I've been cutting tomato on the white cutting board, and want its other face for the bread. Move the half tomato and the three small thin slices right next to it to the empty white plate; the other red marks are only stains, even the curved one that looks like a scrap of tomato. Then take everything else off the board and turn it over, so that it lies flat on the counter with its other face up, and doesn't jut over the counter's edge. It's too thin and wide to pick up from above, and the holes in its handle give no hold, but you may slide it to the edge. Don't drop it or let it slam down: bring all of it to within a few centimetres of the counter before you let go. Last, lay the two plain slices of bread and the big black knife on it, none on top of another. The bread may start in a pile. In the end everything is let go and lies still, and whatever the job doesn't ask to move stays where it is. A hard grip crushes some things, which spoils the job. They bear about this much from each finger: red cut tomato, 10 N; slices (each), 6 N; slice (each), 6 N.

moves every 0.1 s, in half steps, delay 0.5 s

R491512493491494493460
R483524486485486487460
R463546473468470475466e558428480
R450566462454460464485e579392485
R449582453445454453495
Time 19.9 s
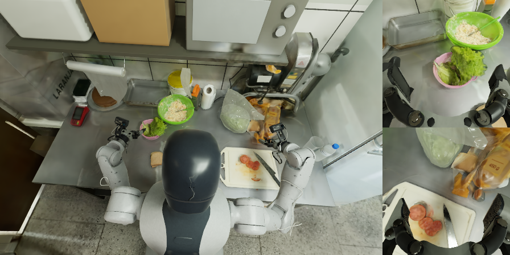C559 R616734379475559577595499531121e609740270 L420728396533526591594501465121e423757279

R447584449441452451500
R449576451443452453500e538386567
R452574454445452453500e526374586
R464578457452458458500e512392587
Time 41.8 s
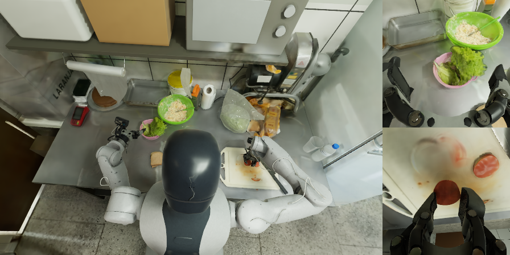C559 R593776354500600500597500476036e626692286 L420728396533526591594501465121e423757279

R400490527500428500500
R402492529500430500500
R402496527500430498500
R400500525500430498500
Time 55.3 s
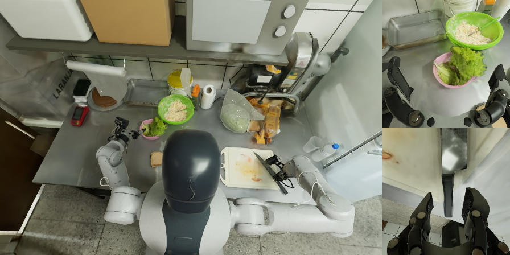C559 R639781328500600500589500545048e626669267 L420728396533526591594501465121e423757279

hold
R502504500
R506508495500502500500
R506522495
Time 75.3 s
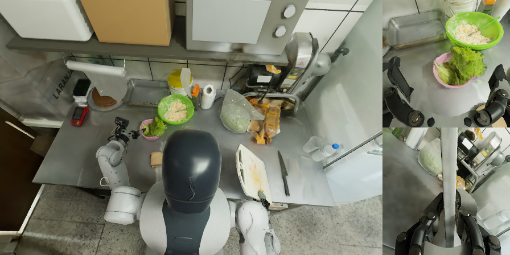C559 R593750305493480598579440494012e561708199 L420728396533526591594501465121e423757279

R488494499506500560490
R488502499506500560490
R488516497506500560490
R484524496508500562490
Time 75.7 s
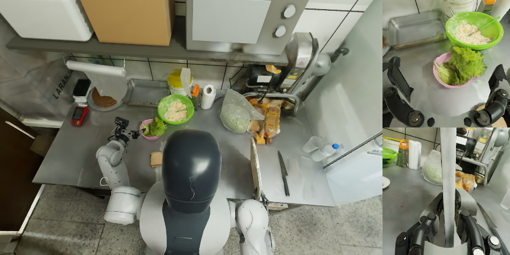C559 R591742307503476597598479492012e560702197 L420728396533526591594501465121e423757279

R485536491508500562490
R487546489506500562490
R487554489508500560490
R485560489507500558490
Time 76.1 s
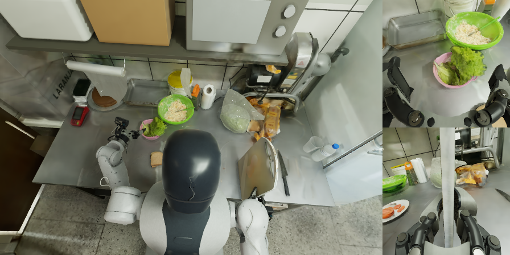C559 R589742307515476596597523491012e560699197 L420728396533526591594501465121e423757279

R485566487507498556490
R485566487507498552490
R487566489506498548490
R487564489506498544490e550532515
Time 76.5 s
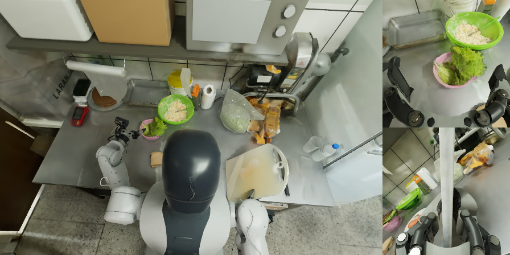C559 R587750305526481595577563492012e562700197 L420728396533526591594501465121e423757279

R487562491506498540490e554532519
R487558491506498538490
R487554493505498536490
R489550493505498534490
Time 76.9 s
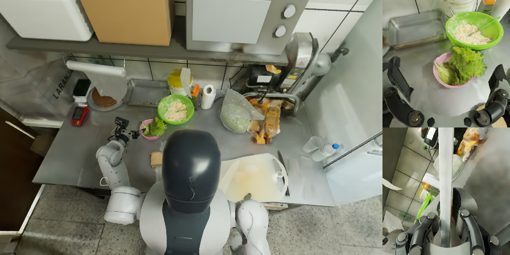C559 R585763302533488594547588494012e567705199 L420728396533526591594501465121e423757279

R490542497504498526490
R492538499504498520490
R494532501505498512490e554532535
R496528502503498506490e569534546
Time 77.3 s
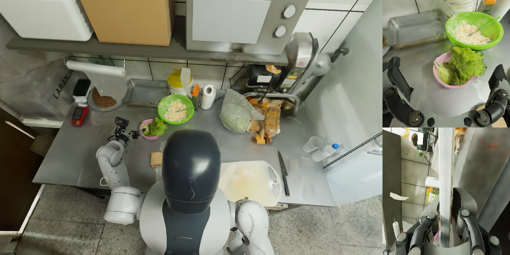C559 R584776299536496593519598497012e575711202 L420728396533526591594501465121e423757279

R494522505e543522532
R492512505
R494506503
hold
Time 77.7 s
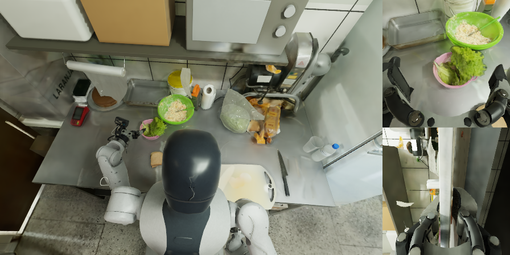C559 R583785298537500593502600499012e581716205 L420728396533526591594501465121e423757279

hold
hold
R498500500502498500529
R498500500502498500529
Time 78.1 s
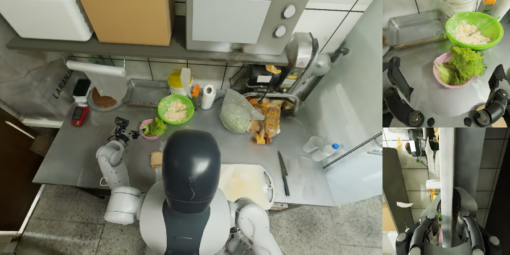C559 R583789298537501593500600499012e589720211 L420728396533526591594501465121e423757279

R495502488496498500522e502490496
R491502471490502503505e497478486
R485500443481502508500
R475500428473500511500
R480500432461488512460
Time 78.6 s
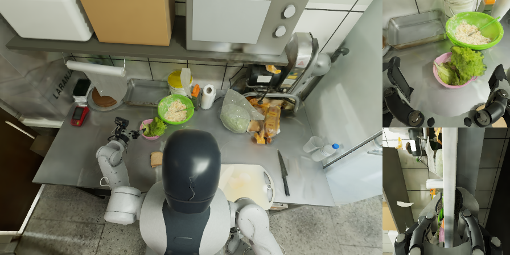C559 R582789298536500593500600500026e590720211 L420728396533526591594501465121e423757279

R487498447453478512460
R493494469449468513474
R496494480447462513494
R495494492461468510500
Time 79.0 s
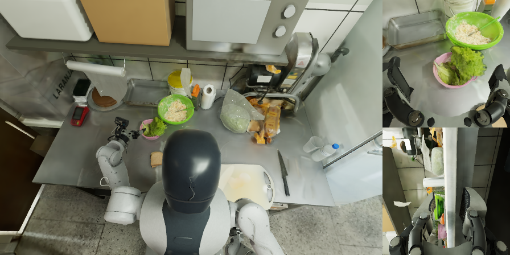C559 R579789292535509593497600491040e593715211 L420728396533526591594501465121e423757279

R493496495472476507500e565470616
R497498494486488501500e527486558
R497498494496496500500
R501500494
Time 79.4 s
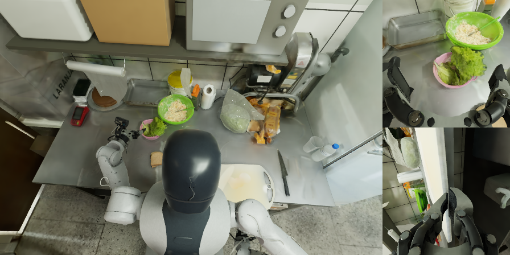C559 R578789283519543588492590458000e610699221 L420728396533526591594501465121e423757279

R504500496
R506502497
R506502497
hold
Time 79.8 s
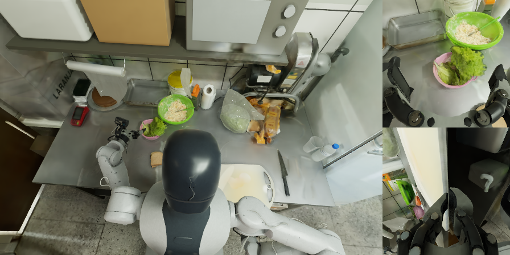C559 R577788282505557582495582443000e623692240 L420728396533526591594501465121e423757279

hold
hold
R500500504
R501500508
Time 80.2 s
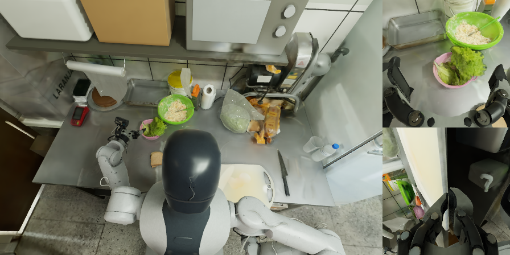C559 R577788282506557582495582443000e623692241 L420728396533526591594501465121e423757279

R500500520
R501498530
R502498540
R500500542e506498520
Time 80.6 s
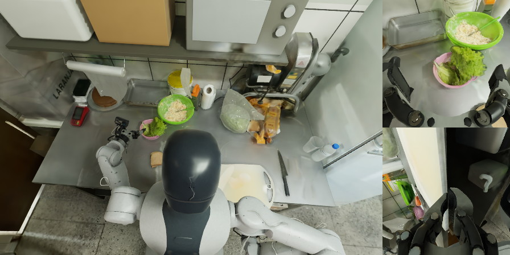C559 R577789282506557582495582443000e624692241 L420728396533526591594501465121e423757279

R500498548e506498518
R503496550
R501498550
R499498550
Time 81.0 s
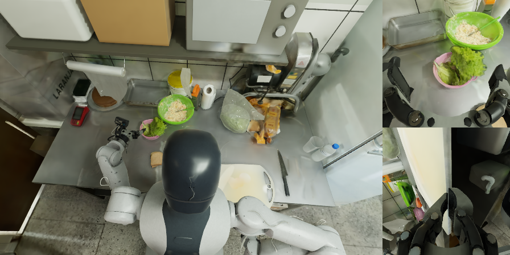C559 R578789286506557582495582443000e625693244 L420728396533526591594501465121e423757279

R498498546e500494496
R500496544e497494488
R505496536
R502496526
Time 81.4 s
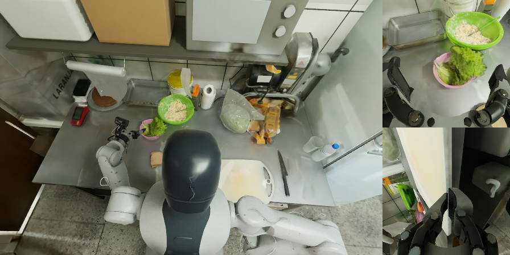C559 R579789295507557582495582443000e626693249 L420728396533526591594501465121e423757279

R501498510
R499498506
hold
hold
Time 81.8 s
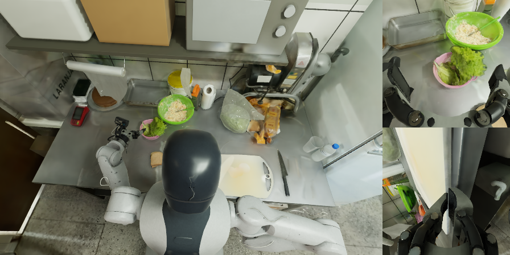C559 R579789304506558582495582443000e627692250 L420728396533526591594501465121e423757279

hold
R500484500
R500470498
R518450500495496494500
